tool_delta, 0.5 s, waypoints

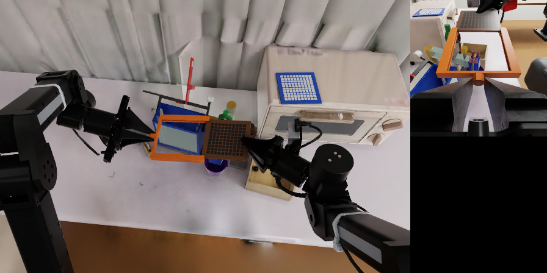R 91 587 311, -77 14 62, -15 -99 3, 4. L -125 616 343, 94 33 -12, -12 0 -99, 15. Camera 822, 0 87 48, 100 0 0

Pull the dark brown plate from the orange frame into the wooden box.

R498500492500502499496 L491502491499499500485
